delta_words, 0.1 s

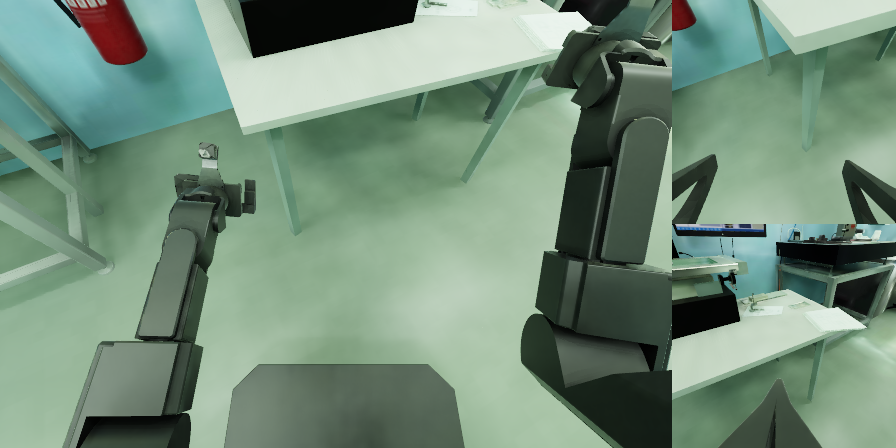R 357 243 458, 18 18 97, 98 0 -19, 0. L -233 504 397, -6 52 85, 99 13 -1, 99. Base. Camera 485, 0 86 51, 100 0 0

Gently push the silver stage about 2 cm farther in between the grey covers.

R right 0 L close 1 B502497505
